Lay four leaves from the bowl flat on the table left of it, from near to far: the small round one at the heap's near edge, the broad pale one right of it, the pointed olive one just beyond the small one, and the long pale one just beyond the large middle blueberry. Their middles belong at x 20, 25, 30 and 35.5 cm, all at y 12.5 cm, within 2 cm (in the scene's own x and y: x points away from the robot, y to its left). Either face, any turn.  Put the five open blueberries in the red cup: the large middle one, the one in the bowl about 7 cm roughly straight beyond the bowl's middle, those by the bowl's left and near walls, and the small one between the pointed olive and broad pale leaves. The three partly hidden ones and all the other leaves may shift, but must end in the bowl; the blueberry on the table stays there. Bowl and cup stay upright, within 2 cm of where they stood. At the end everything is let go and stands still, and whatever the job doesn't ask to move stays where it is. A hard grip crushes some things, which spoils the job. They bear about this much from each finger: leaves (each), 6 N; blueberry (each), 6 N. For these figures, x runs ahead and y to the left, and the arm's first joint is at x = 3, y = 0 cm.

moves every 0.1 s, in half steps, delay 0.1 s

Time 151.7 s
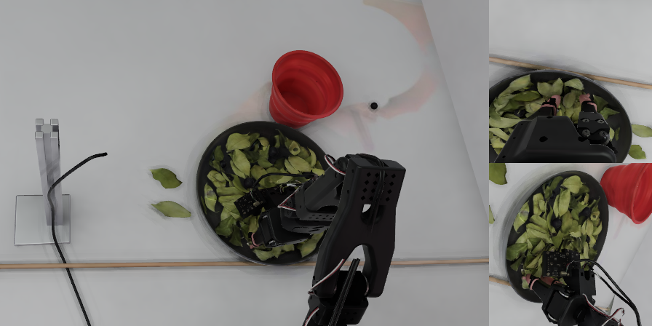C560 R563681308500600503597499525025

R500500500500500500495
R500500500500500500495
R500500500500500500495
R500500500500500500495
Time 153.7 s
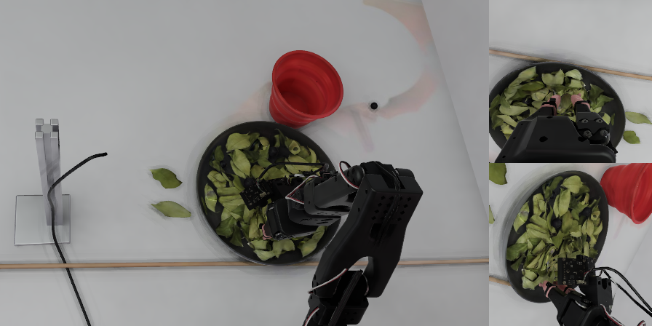C560 R563674308500600505597499524014

hold
hold
R465492496499486508500
R428484492497472518500
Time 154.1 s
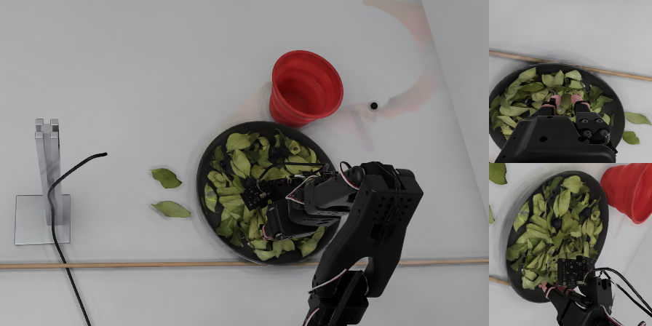C560 R563674308500600504597499524014

R389484489492454525500
R365488489490446529500
R362500491492448528500
R371512483488454523500
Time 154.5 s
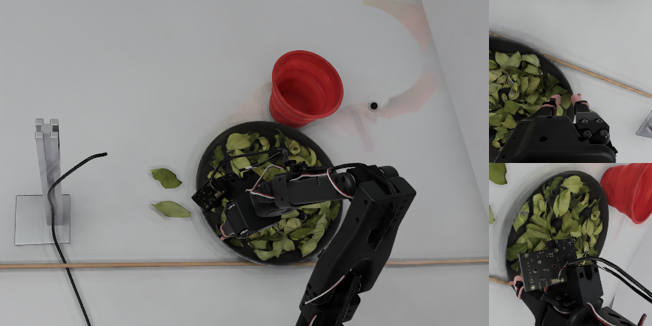C560 R544671306485599496586515549014

R419542490493476511500
R463570500501494504500
R490564501500502500500
R494542500500502500500
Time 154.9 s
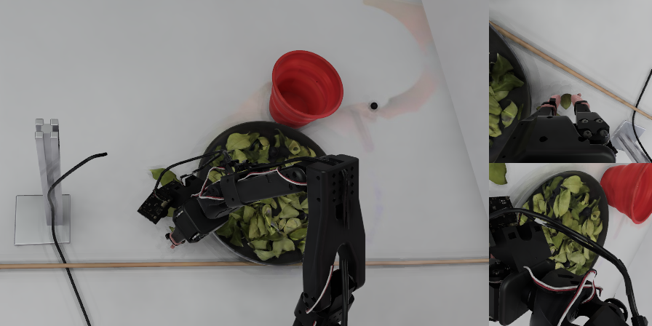C560 R531680304480597488576523560014

R493520504
R494508502
R494502502503500503514
R493502504503500503507
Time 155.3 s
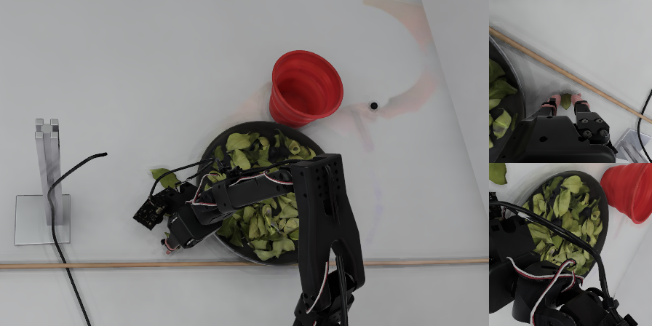C560 R530684304480597488576523560016

R494502505
R493502504
R496500501
hold
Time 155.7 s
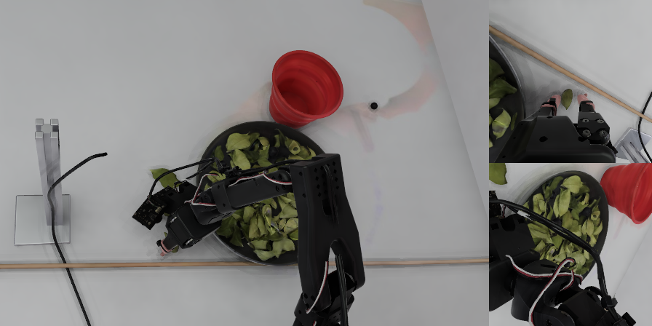C560 R530684304480597489576523560022

hold
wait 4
R499472496498494501500
R495442491497490503500
R522438523503508497507
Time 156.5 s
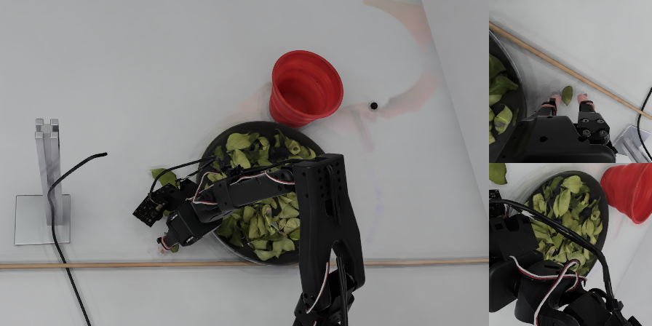C560 R530681305479597490576523560022

R547446552506526492507
R568472581508542485505
R583496595510548481500
R583504598511546483500
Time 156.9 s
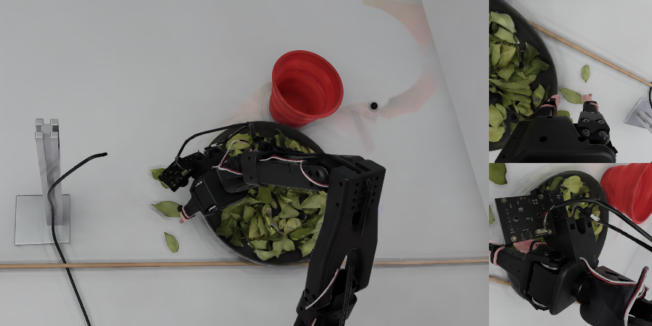C560 R537673316483598498587516548028

R583506587507542484500
R572510573504534486500
R562514561504528489500
R541532536501518492500
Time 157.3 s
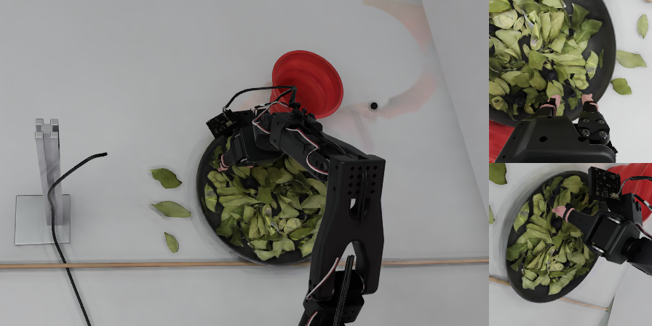C560 R551674334493599509597505524028

R525546518499510496500
R516532500495504497500
R510512494493502498500
R506502495
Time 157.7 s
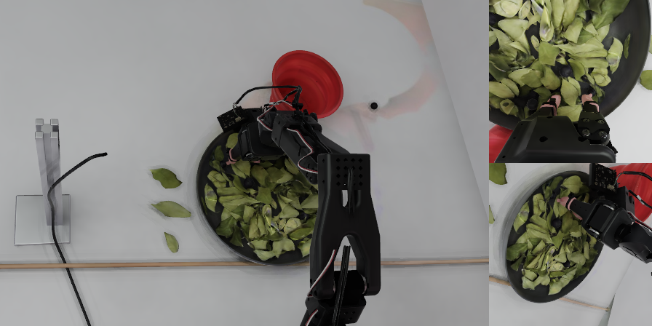C560 R555680339496599511598502518028

R505500496
R505500496
R506502495
R506500498
